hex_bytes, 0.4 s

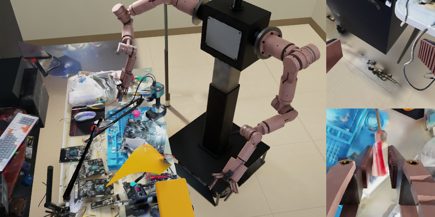R -269 1430 1585, -32 93 -18, -50 -1 86, 18. L 255 1430 899, -54 67 -51, -69 -1 72, 81. Base. Camera 1512, 0 69 72, 100 0 0

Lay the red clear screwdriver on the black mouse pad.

C9C7D3A179288174DDF0E800800800800800800000800800800
